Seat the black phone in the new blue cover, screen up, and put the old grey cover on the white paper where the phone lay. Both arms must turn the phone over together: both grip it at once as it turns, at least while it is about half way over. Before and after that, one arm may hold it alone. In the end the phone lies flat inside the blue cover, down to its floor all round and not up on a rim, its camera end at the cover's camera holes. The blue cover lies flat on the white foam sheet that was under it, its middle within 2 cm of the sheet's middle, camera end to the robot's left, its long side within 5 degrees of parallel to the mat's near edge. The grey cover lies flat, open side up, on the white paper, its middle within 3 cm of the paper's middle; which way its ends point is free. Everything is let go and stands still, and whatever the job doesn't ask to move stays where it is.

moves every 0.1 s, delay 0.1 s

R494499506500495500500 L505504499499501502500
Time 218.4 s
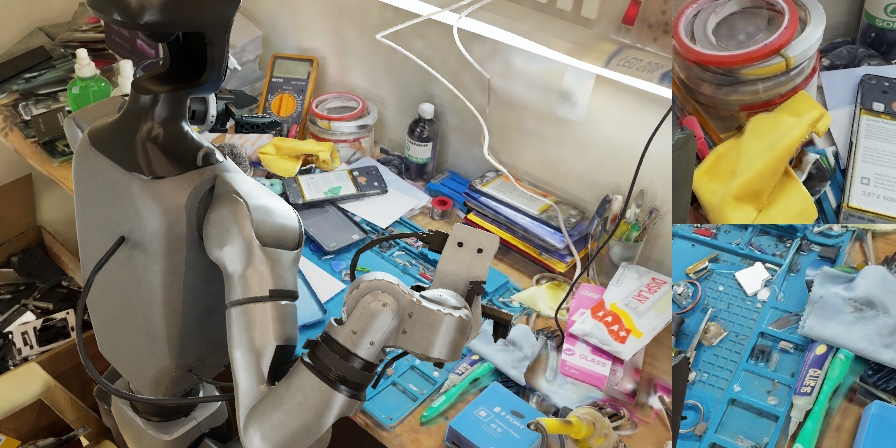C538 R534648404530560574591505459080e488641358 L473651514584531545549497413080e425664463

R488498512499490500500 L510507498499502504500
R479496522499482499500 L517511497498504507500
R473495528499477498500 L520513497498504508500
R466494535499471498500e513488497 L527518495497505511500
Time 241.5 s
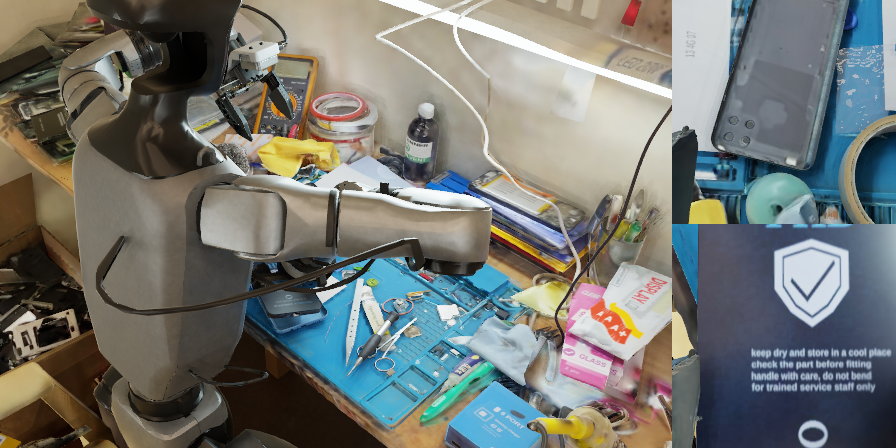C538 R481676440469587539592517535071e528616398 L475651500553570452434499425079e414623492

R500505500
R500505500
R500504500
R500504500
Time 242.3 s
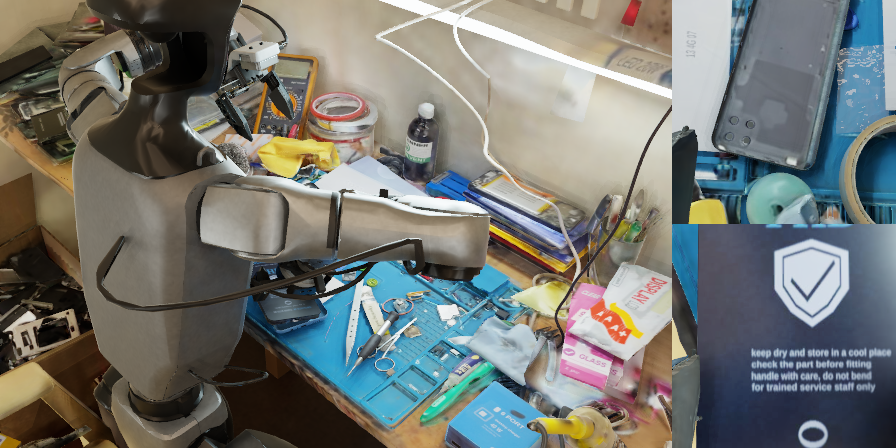C538 R481678440469587539592516536071e528618399 L475651500553570452434499425079e414623492

R500504499
R501504499
R500504500
R500503499
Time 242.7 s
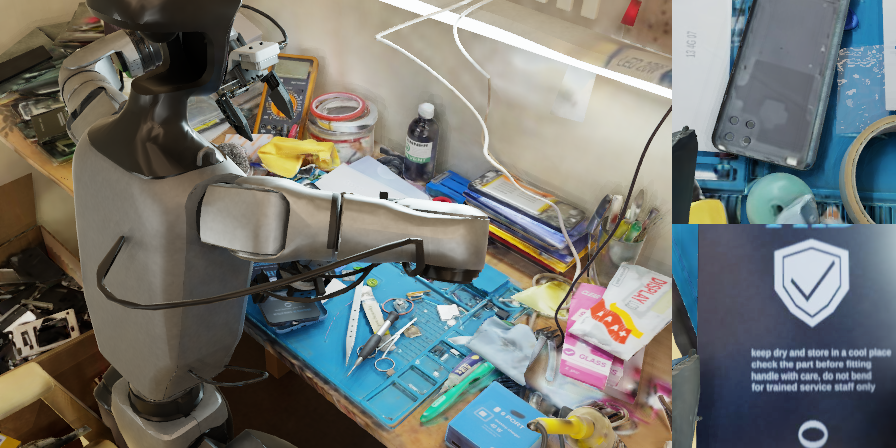C538 R480679440469587539592516536071e528619399 L475651500553570452434499425079e414623492

R500503499
R500502498
R500502498
R500502497
R500502497
R500502497
R500502497
R500502497
R500502497
R500500500500500500490
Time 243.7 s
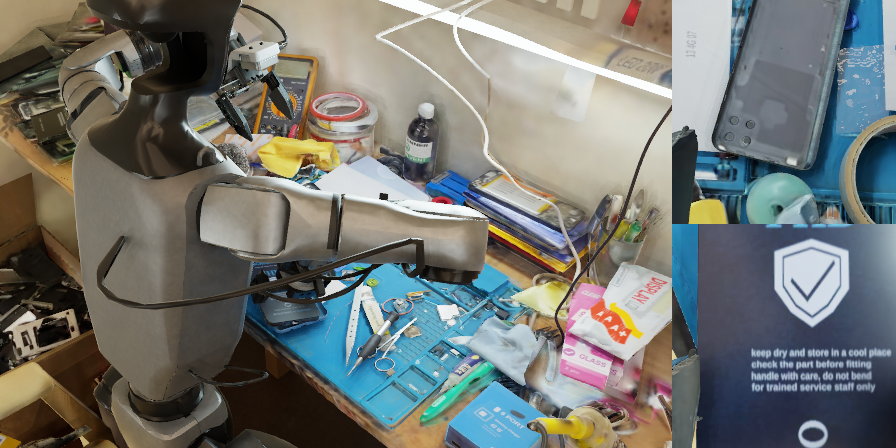C538 R480680441469586540592516536071e528619399 L475651500553570452434499425079e414623492

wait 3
R501498501
R502496502499499500490
R503496505
R503497508
R504498511
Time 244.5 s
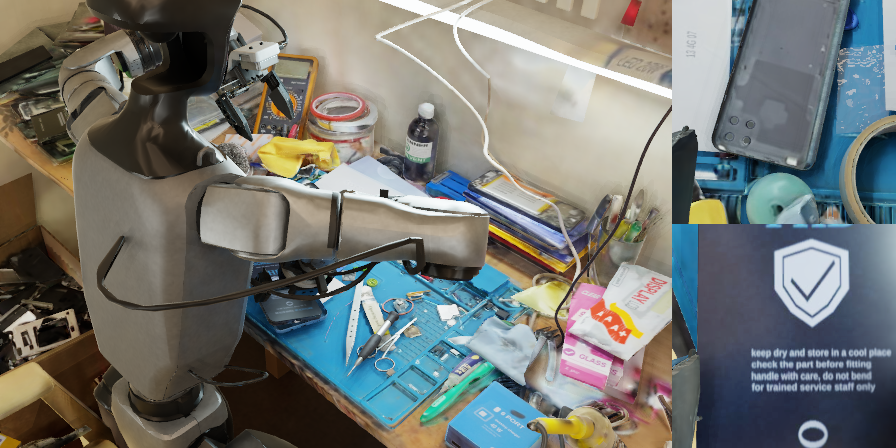C538 R481679441469587538592516537071e528618400 L475651500553570452434499425079e414623492

R504499512
R505500511
R505500509503500501490
R506501507504500500490
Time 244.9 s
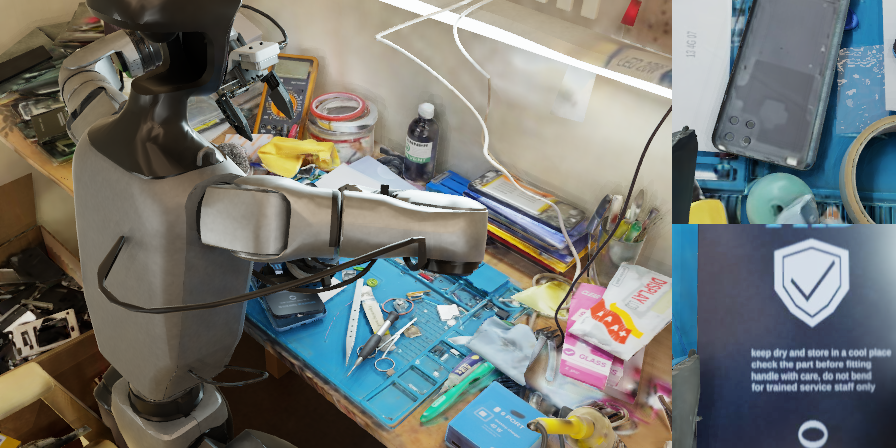C538 R482679444468587538591517537071e528618401 L475651500553570452434499425079e414623492

R507502507505500500490
R507503507506501497490
R507503506506501496490
R505503505505500494490
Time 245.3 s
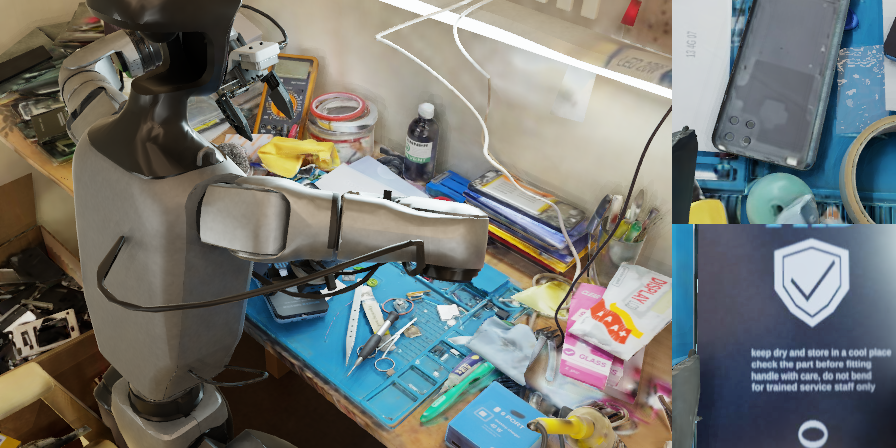C538 R483680445468585542591516538071e528619400 L475651500553570452434499425079e414623492

R505503504505500493490
R504503503505500492490
R504504502504501492490
R504503503503498493490
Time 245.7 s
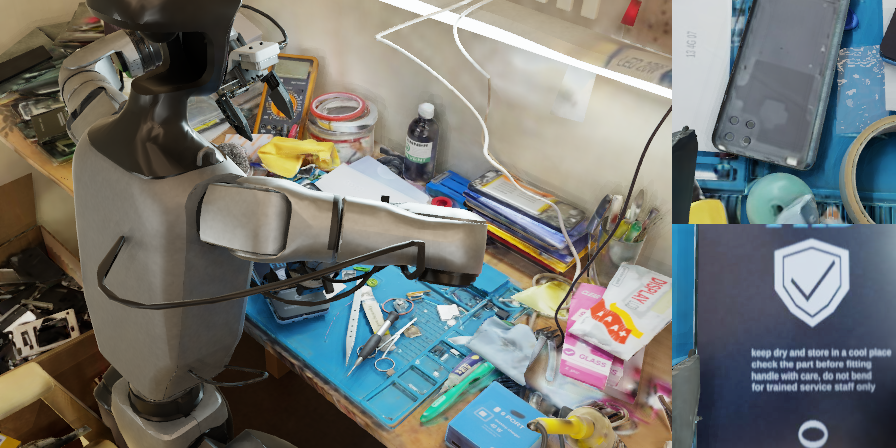C538 R483681446473584547592508539071e528621400 L475651500553570452434499425079e414623492

R505503504503495494490
R506503507502489496490
R506502510501484498490
R506502512500480499490
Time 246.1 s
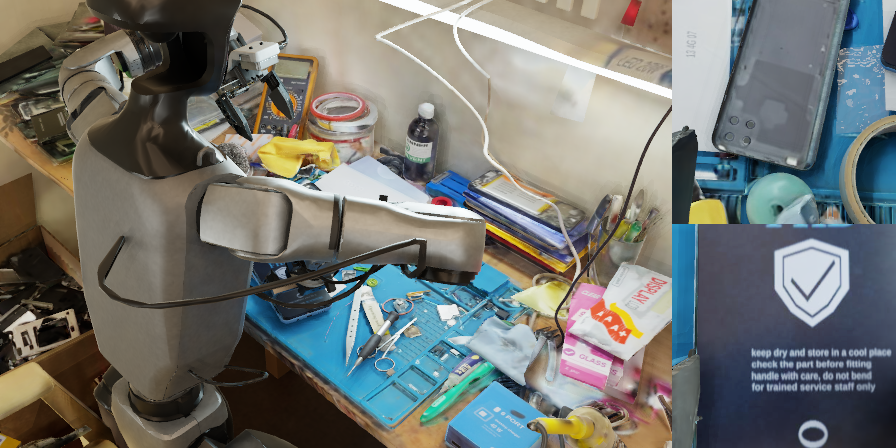C538 R484681447474583548589503545071e528621401 L475651500553570452434499425079e414623492

R506503511499479498490
R506503510499481498490
R505503508499484498490e499501506
R504504504499491499490e499504502
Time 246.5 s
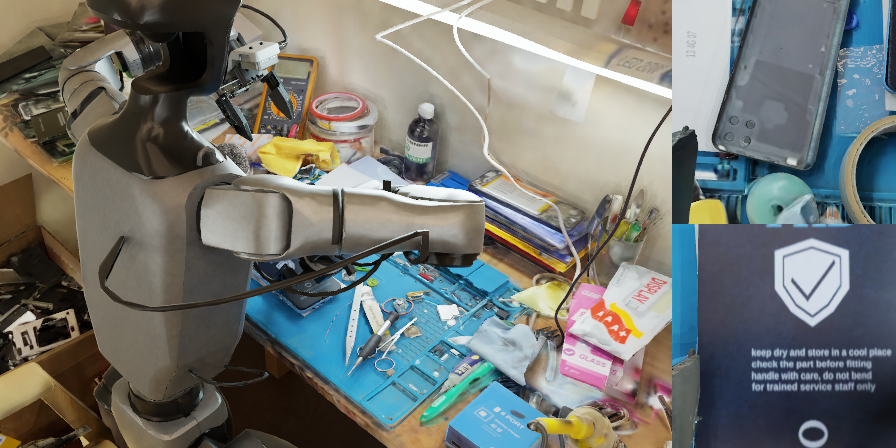C538 R485681452462583541575502566071e528618404 L475651500553570452434499425079e414623492

R504505502499496499490
R503505500
R502504499
R502504499
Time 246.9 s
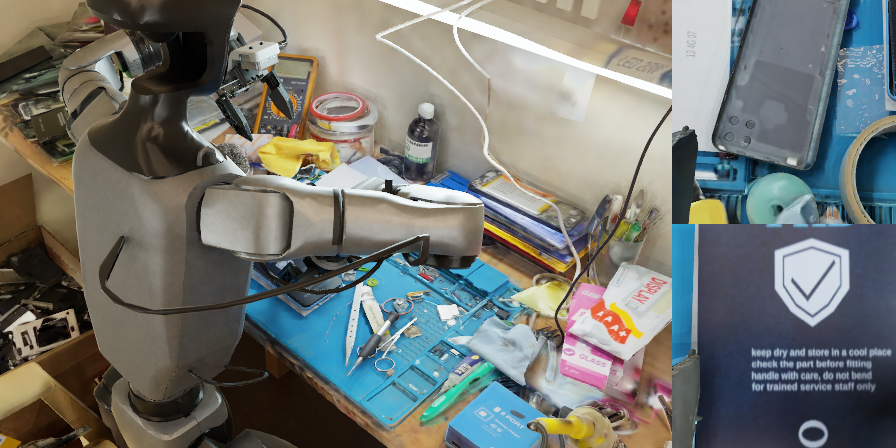C538 R486682453459583538570502571071e528619405 L475651500553570452434499425079e414623492

R502504499
R502504499
R502504499
R502504499
R502504499
R501501499499501499490
R500498499499502499490
R500500498499503499490
R501502498499503499490
R501503499
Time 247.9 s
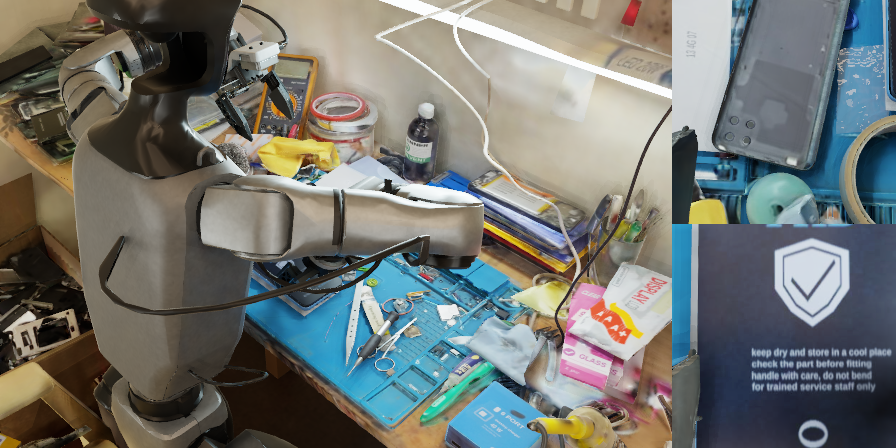C538 R485682453461583539572501570071e528619405 L475651500553570452434499425079e414623492

R501504499
R501504499
R501504499
R501504499
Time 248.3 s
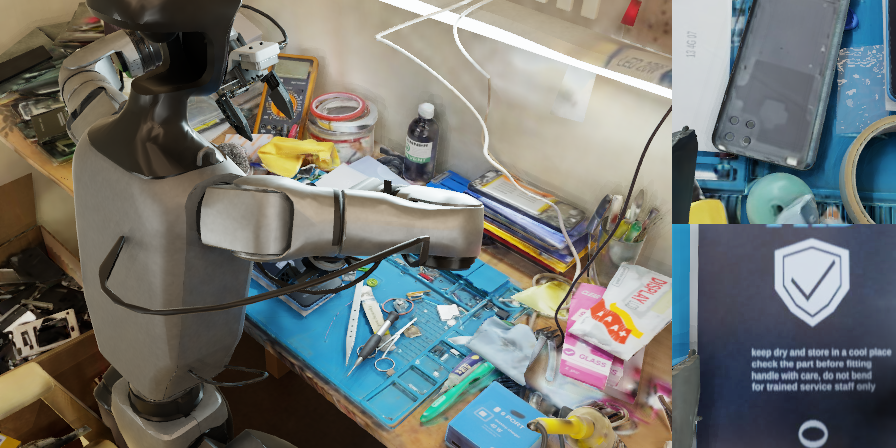C538 R485682453461583540572501569071e528619405 L475651500553570452434499425079e414623492

R500504498
R500504498
R500503498
R500503498
R500504498
R501504498498500499514
R501504499498500499510
R501504498498500499508
R503504498
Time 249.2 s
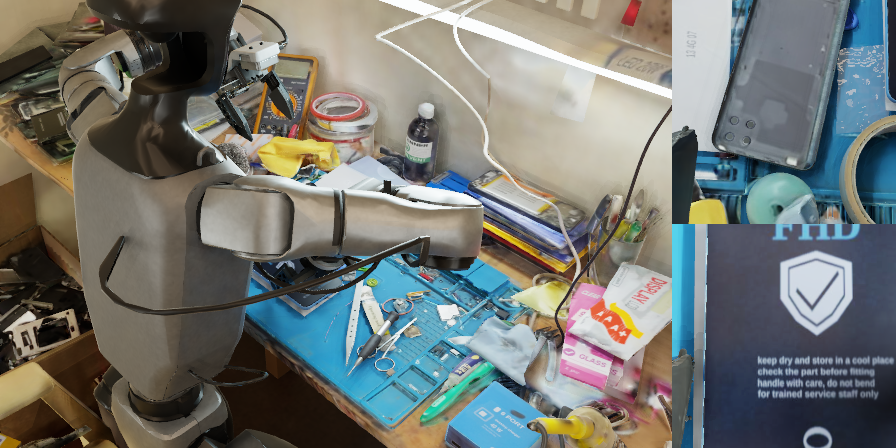C538 R485682453460583540572501570078e528620405 L475651500553570452434499425079e414624492

R503503498
R503503498
R503503498
R503503498
R504504498
R504504498
R503504498
R503503498
R503503498
R503503498
R504504498
R503493498499500499500 L502509495502502502491
R501483498500500500500 L504518490505505504491
R506469496502501502500 L508534483509509508476
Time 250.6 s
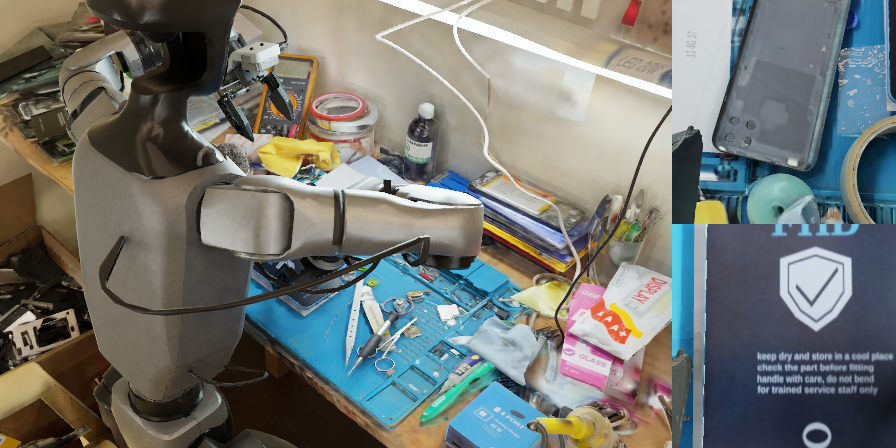C538 R486681452461584539572501569079e528618404 L476652499552571452433500426074e415624492

R506458498506500506500 L510544478511512510480
R513450494510501509500 L511547476512513511474
R515445491513501511500 L509546478512513511482
R515448492514501511500 L506536483510510509484
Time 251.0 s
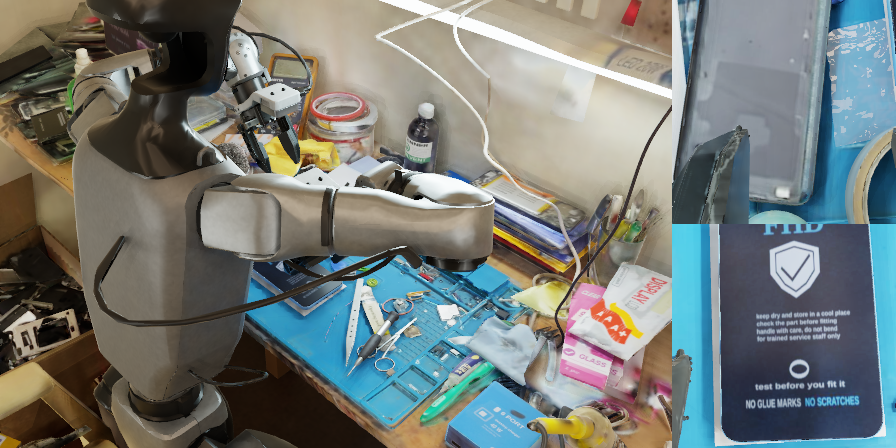C538 R491668449458579545575503566079e527610393 L480666491538580454423500436041e419629493

R511453494513499510500 L504528488508508507491
R507465497510498507500 L501516494505504504495
R507473499508499505500 L500507497503502502500e503496502
R505485501505500503500 L499502499e500494502
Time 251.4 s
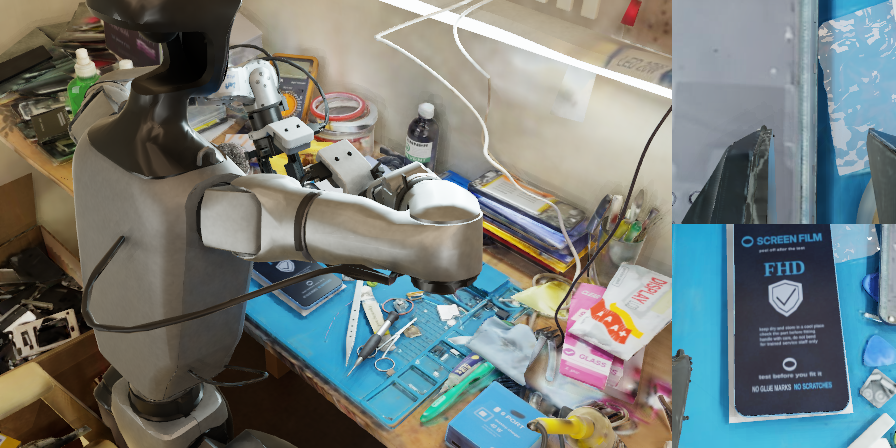C538 R495654446450568554575503566079e522603379 L482675488529586459419499442029e423632493

R504492502503501501500 L499501497
R502496503 L499502496
R502497503 L500501498
R502497503
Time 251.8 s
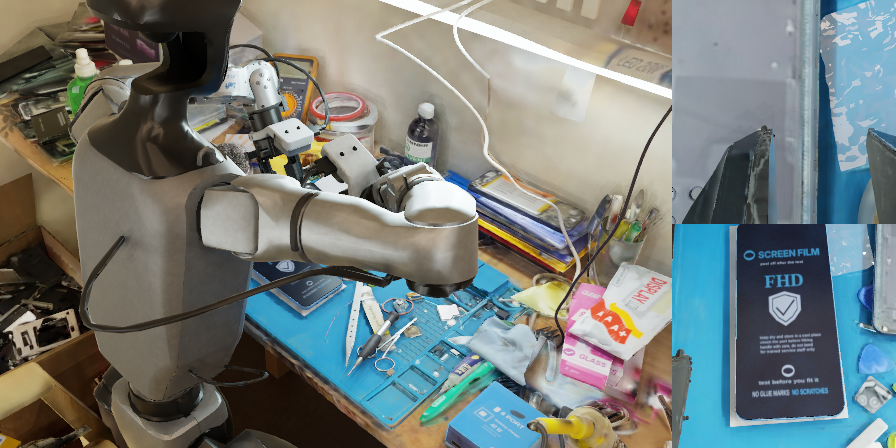C538 R496651446449566556575503566079e521602378 L481675488528587459419499442029e423631493

R503497503
R503497503
R503497503
R502497503
R502497503
R502497503
R502497503
R503497503
R502498502
R502498502
R502498502
R502498502
R502498502
R502498502
R502498502
R502498502
hold
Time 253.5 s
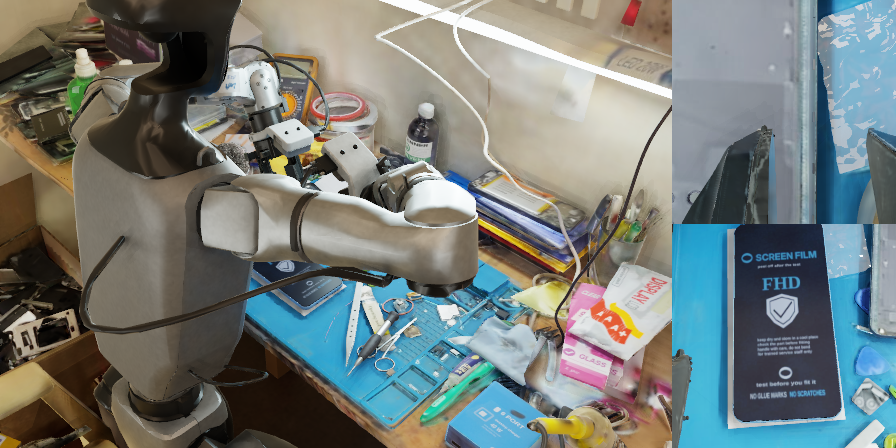C538 R496651446449565556575502566079e521602378 L481675488528587459418499442029e424631493

hold
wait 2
L500507500
L499515500
L498518501500500500500
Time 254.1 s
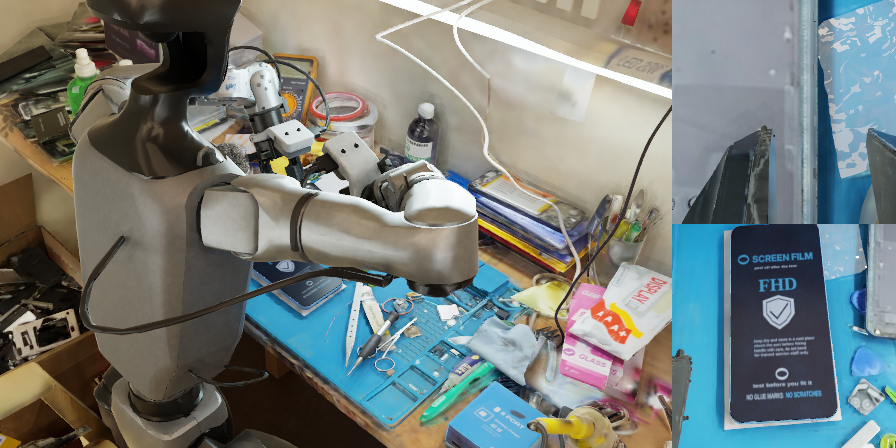C538 R496651447449565556576502566079e521602378 L482675487528587459418499443029e424631493

L497518502
L498515502
L498513502
L498509502
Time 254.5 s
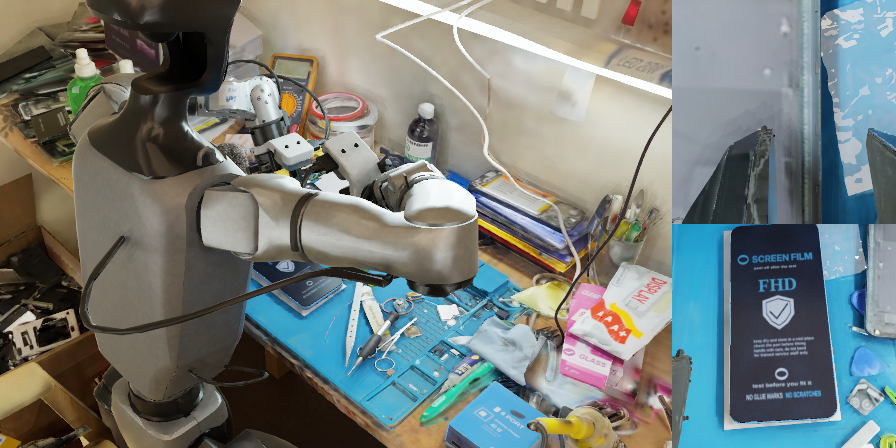C538 R496651447449565557576502565079e521602378 L482681487528586458418500443029e424633493

L498505502
L497503502500500501472
L497503501500500501472
L498503501500500501486
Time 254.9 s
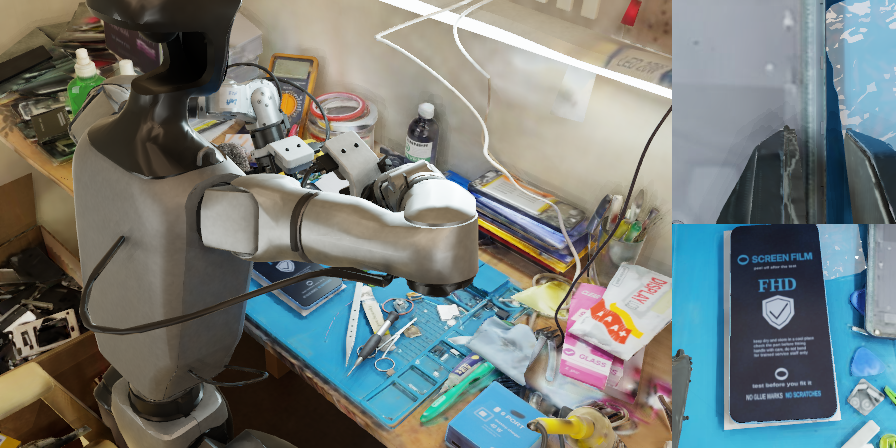C538 R496651447449565557576502565079e521602378 L482682487529586458418500443007e424634493

L497503501
L497503501
L497503501
L497495501
L497487501
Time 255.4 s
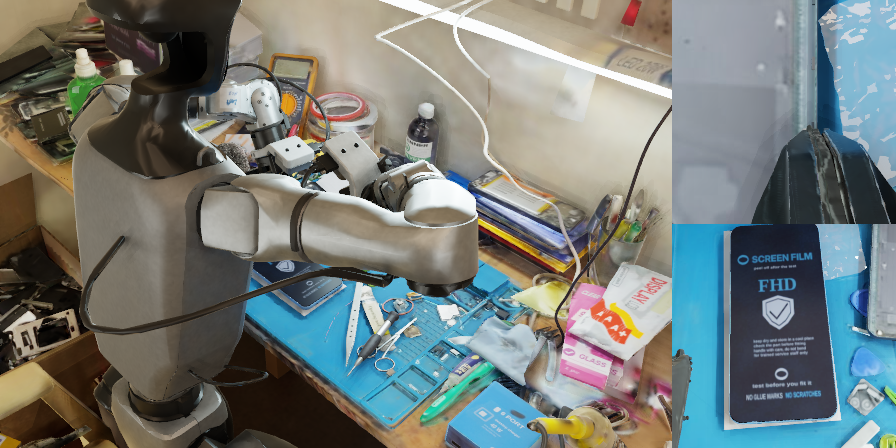C538 R496651447449565557576502565079e521602378 L482682487528586458417500444000e424634493

L507484506500496501500
L518484511500492500500
L529491518499487501500
L534497524499484501500
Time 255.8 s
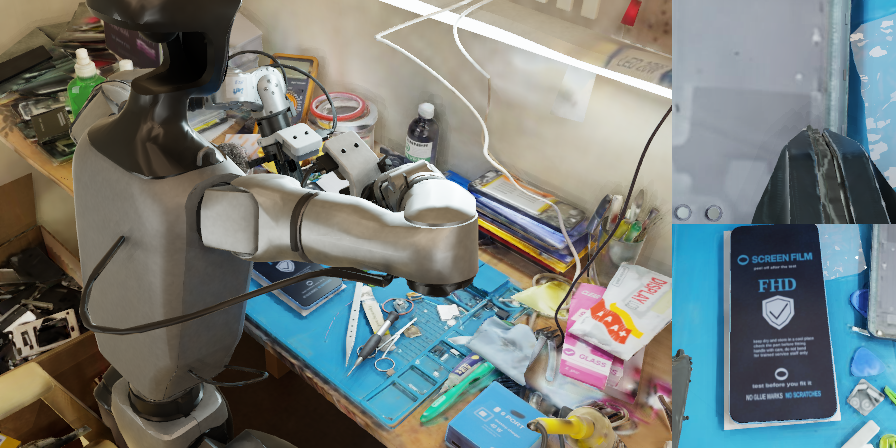C538 R496651447449565557576502565079e521602378 L485677489530587460419501441000e426632493

L533501526500483502500
L529503527501483503500
L518508520501488503500
L508513515501492502500
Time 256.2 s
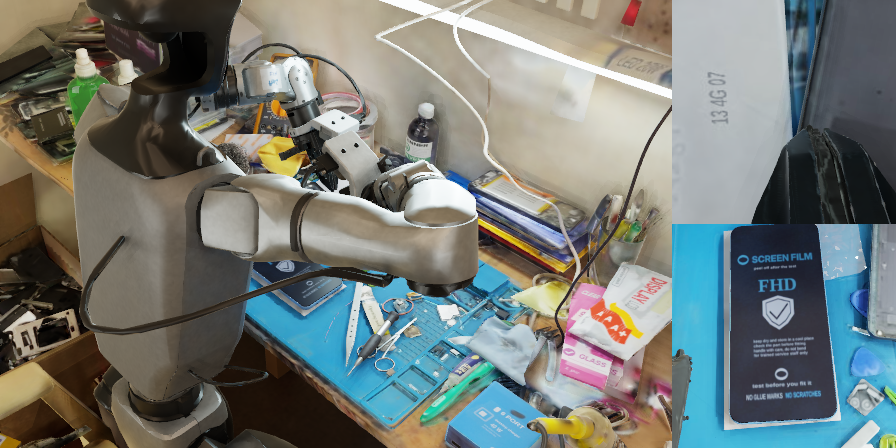C538 R496651447449565557576502565079e521602378 L499676496537586464431499428000e439633493

L501511509501496501500
L499506504
L498504502
L498502502
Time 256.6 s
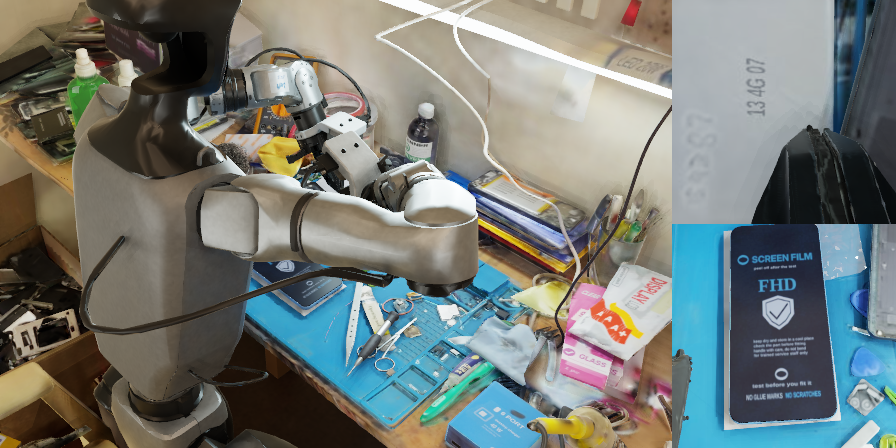C538 R496651447449565557576502565079e521602378 L501678498538586466435499424000e441634492

L499501502
L498502502
L498502502
L499501501
L498501501
L498501501
L499501501
L498502502
L498502502
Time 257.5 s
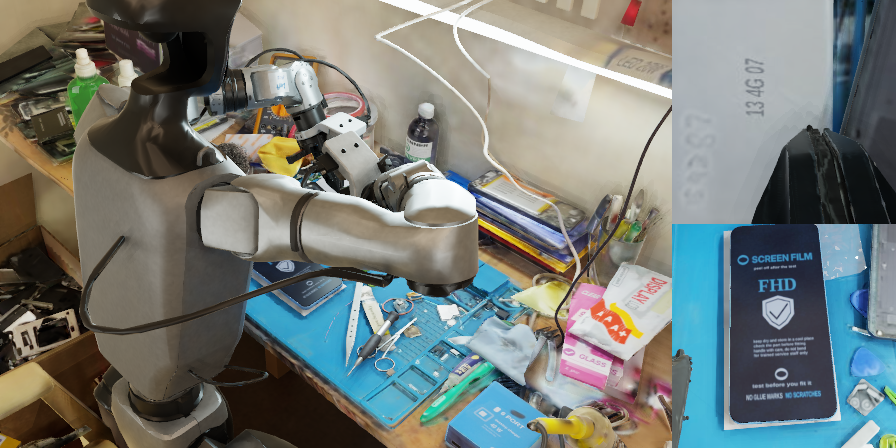C538 R496651447449565557576502565079e521602378 L500679498538586466435499424000e441634492

L498502502
L498502502
L498502502
L498502502
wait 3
L491499496500504501514
L484497491500507501510
L475495482500512500522
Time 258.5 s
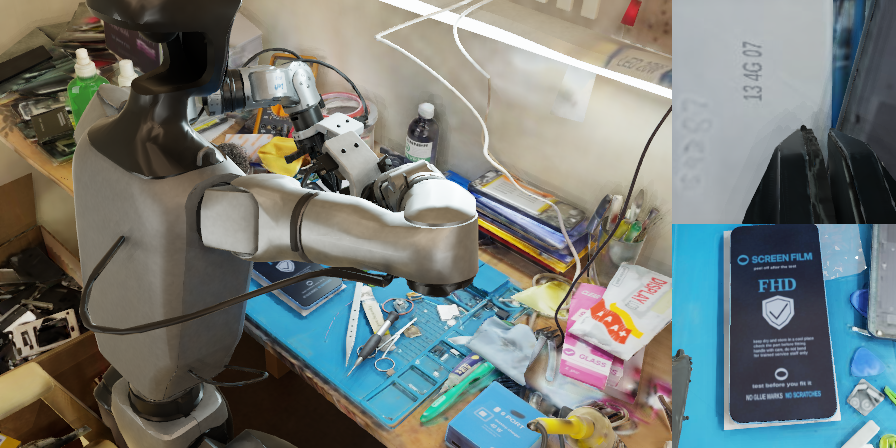C538 R496651447449565557576502565079e521602378 L498679499537587467434499425007e439634493

L470494476499515499515
L471497476499516498511
L476500477499515498500
L482502481499512498500
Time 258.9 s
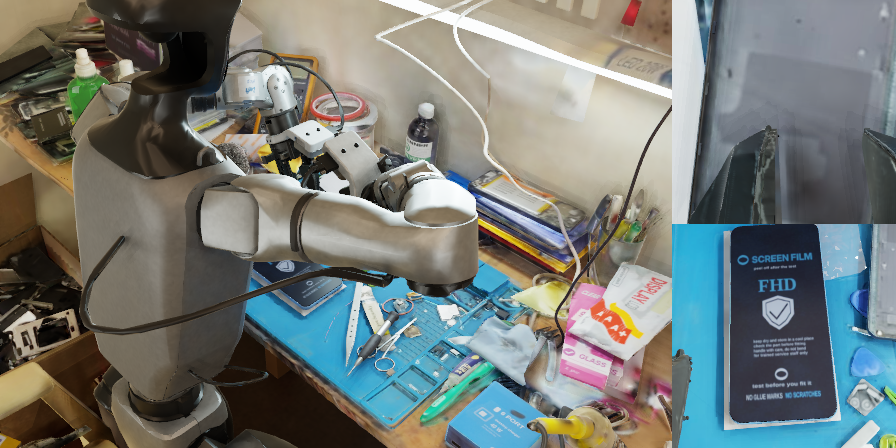C538 R496651447449565557576502565079e521602378 L488679494531588463425499434026e430633494

L486502485499509498500
L493500491499505498500
L498499495499503498500
L501498497
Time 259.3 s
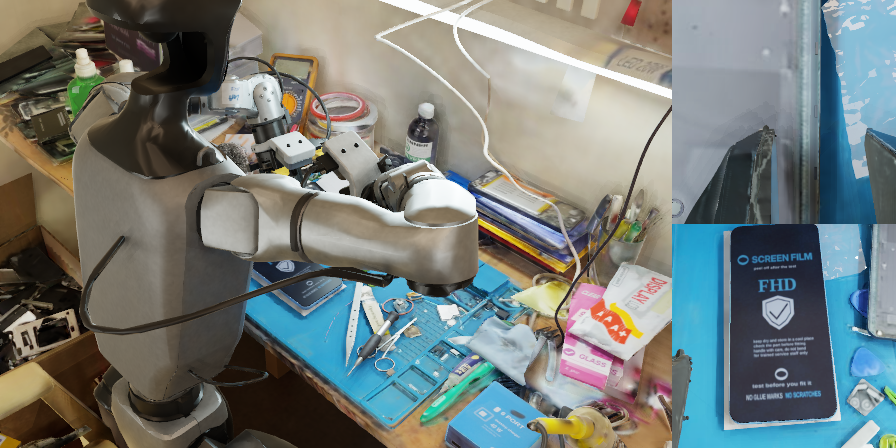C538 R496651447449565557576502565079e521602378 L482681489526588459418498443028e425633493

L501498498
L501498499
L501498499
L501498499
L501498499
L501498499
hold
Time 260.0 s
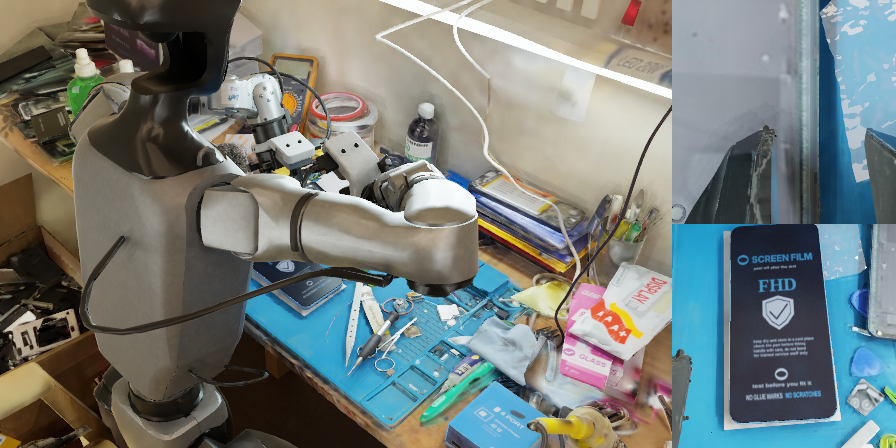C538 R496651447449565557576502565079e521602378 L482681488527587459417499444028e425633493

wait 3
L500503500
L500506500
L500506500
L500507501
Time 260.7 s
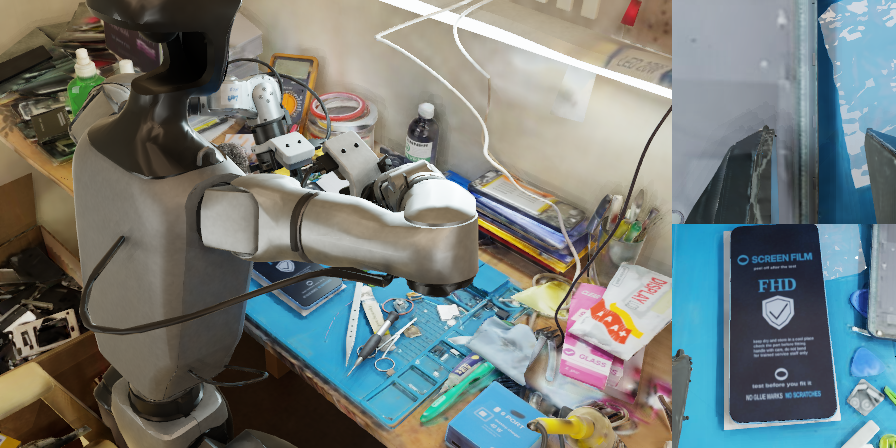C538 R496651447449565557576502565079e521602378 L482681488527586458417499444028e425633493

L500508501
L500509501
L500508501
L499508501
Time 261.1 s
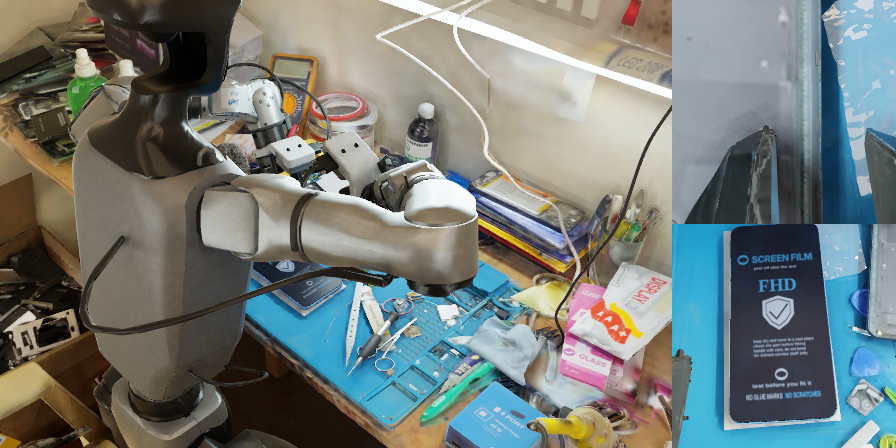C538 R496651447449565557576502565079e521602378 L482683488528586458417499444028e425634493

L499507501
L499507500
L500508500
L500500500500500500500
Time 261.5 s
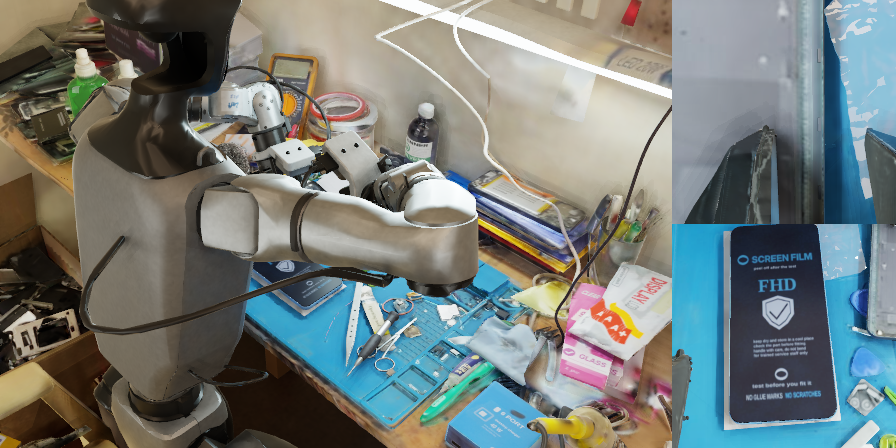C538 R496651447449565557576502565079e521602378 L482684488528586458417500445028e425635492

hold
L499499500
hold
hold
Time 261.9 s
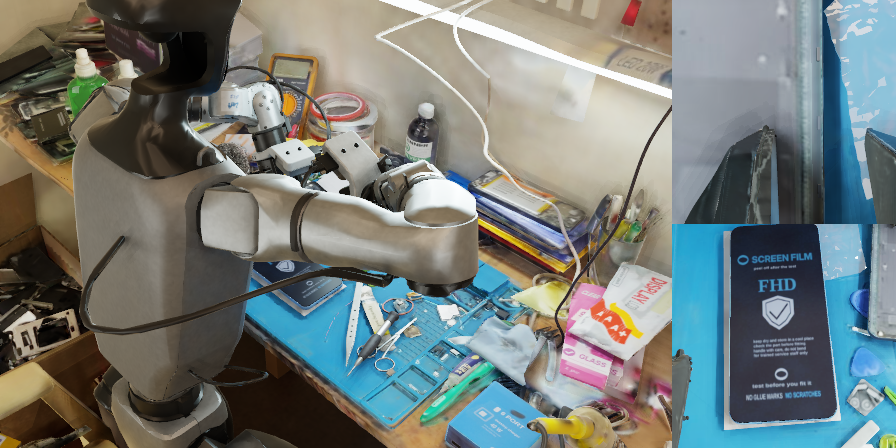C538 R496651447449565557576502565079e521602378 L482684488528586458417500445028e425635492

hold
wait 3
L500499500500500500473
L501499500500500500473
L501500500500500500486
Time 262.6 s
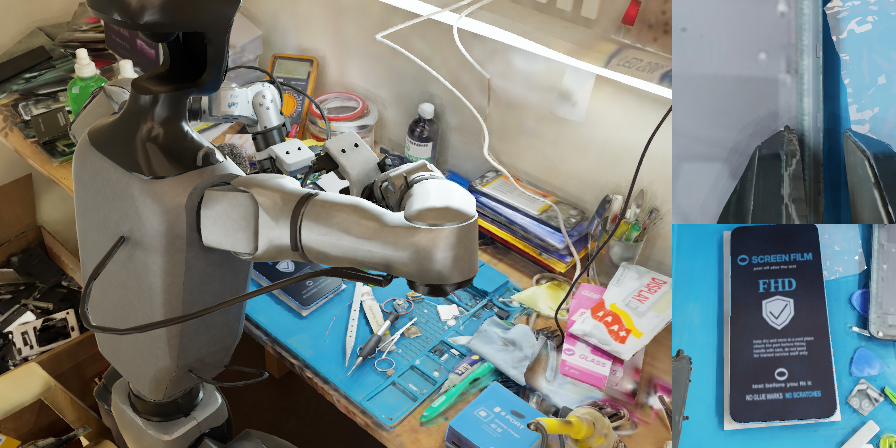C538 R496651447449565557576502565079e521602378 L482684488528586458417500444014e425635492

hold
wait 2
L501493500
L501487500
L500483499
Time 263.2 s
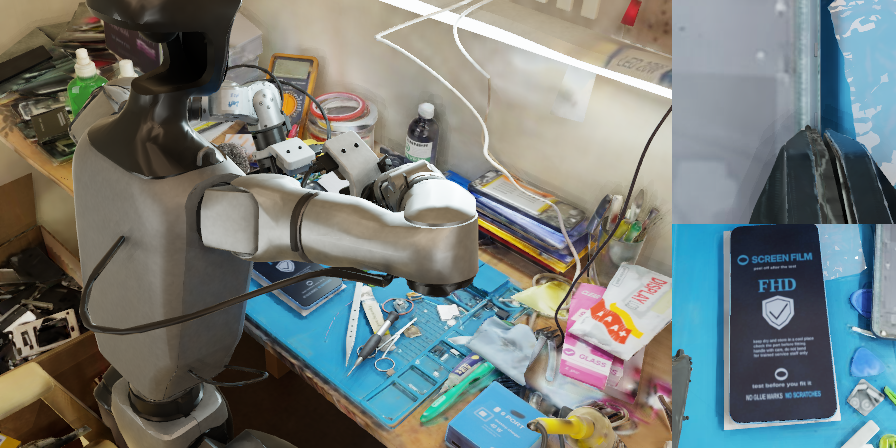C538 R496651447449565557576502565079e521602378 L482683488528587458417500444001e425634493

L501482499
L500488499
L501494499
hold
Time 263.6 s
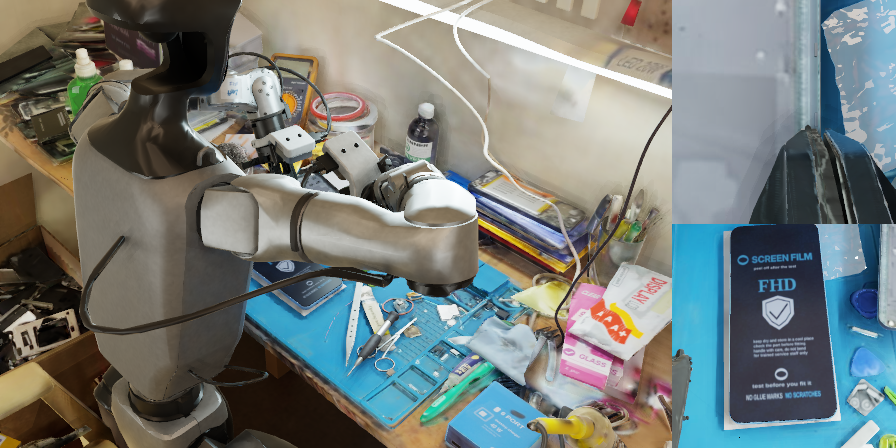C538 R496651447449565557576502565079e521602378 L482678488528586458417500444001e425632493

hold
hold
L508498504500497499500
L516498509500494499500
L526499516500488500500
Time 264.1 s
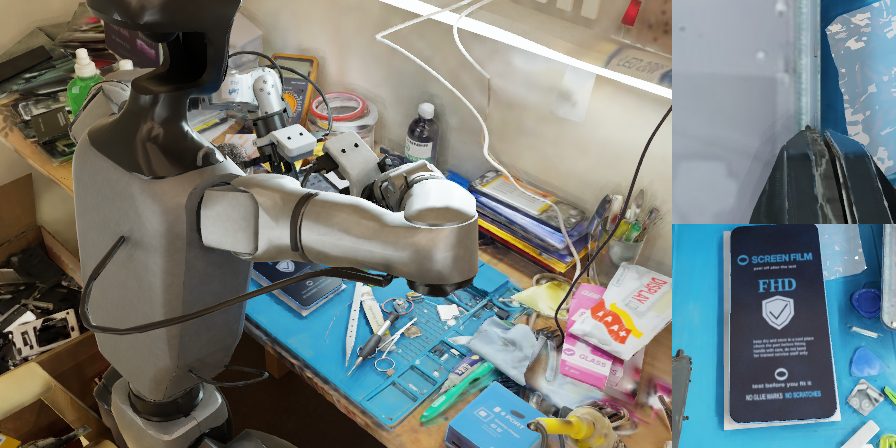C538 R496651447449565557576502565079e521602378 L484677488529586458418500443001e426632493

L531501522501483502500
L531503524501482503500
L529504525501482503500
L520508520501488502500
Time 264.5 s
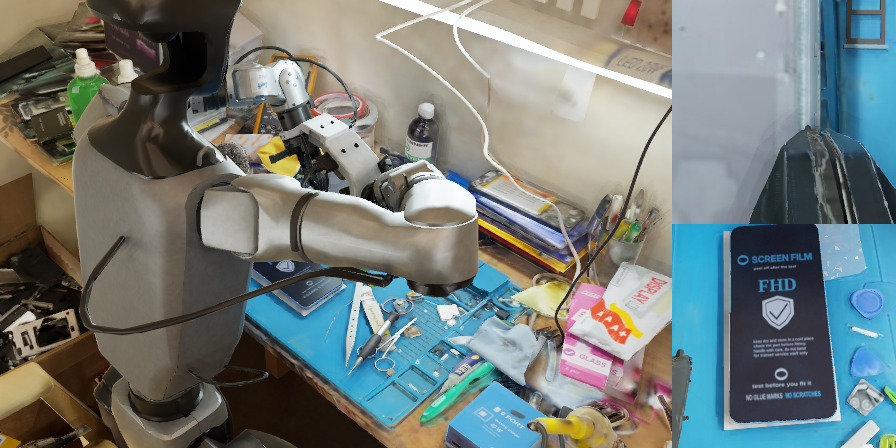C538 R496651447449565557576502565079e521602378 L496676494536586463429499430001e435633493

L512511515502493502500
L504509509502497502500
L502504505
L500501503
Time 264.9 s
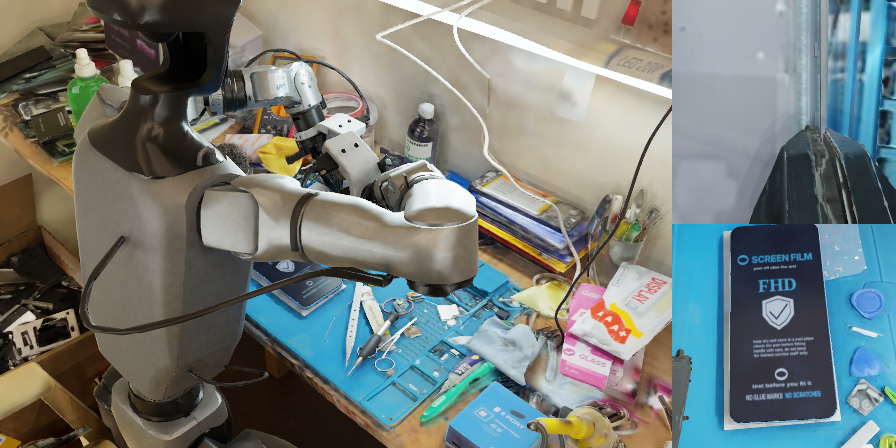C538 R496651447449565557576502565079e521602378 L500679498537586466435498424001e441634492

hold
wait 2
L500503501
L500505501
L500506500
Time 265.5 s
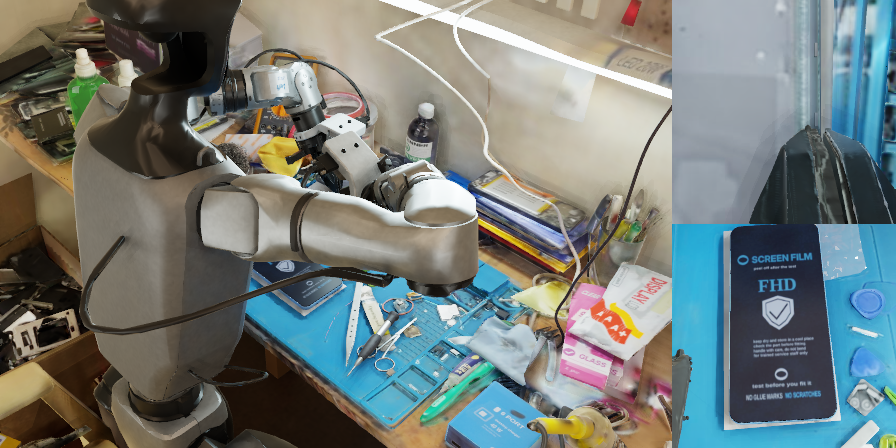C538 R496651447449565557576502565079e521602378 L500679498537587467435498424001e441634492

L499507500
L499508500
L499508500
L498508500
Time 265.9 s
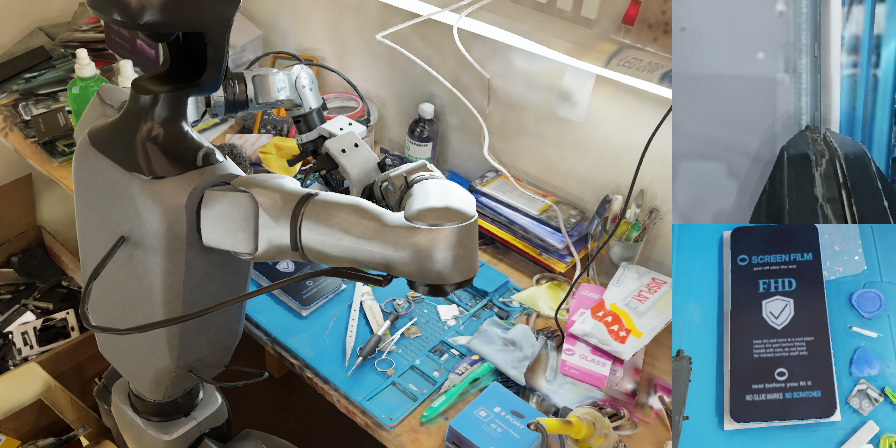C538 R496651447449565557576502565079e521602378 L500680499537587467435499424001e442634492

L498507499
L498507499
L499507499
L498506500
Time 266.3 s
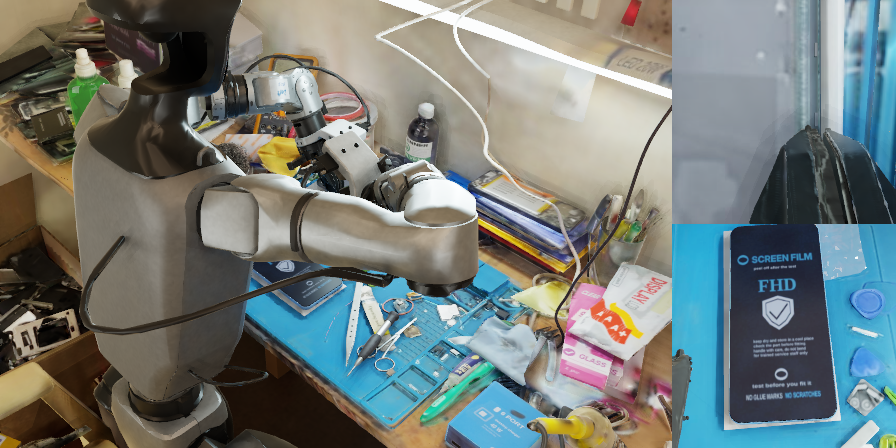C538 R496651447449565557576502565079e521602378 L500682499538587467435500424001e442635492

L498506500
L500500500500500500500
hold
hold
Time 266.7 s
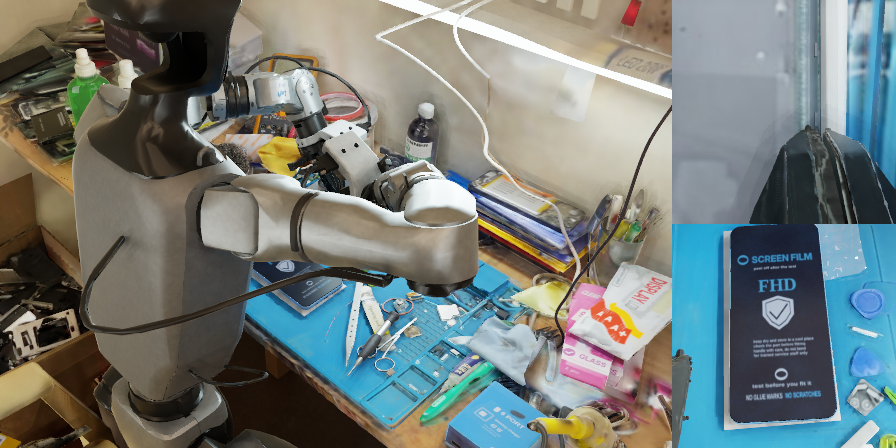C538 R496651447449565557576502565079e521602378 L501682499538586467435500424001e442635492

hold
L500500500500500500518
L500500500500500500518
L500501500500500500512
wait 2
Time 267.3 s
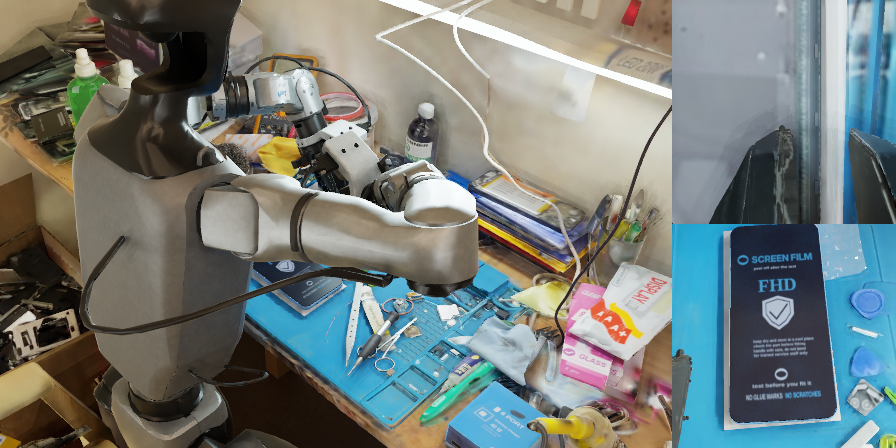C538 R496651447449565557576502565079e521602378 L501682499538587467435500424017e442635492

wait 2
L500492500
L499484500
L497473501498500498511
L495466503496499495511
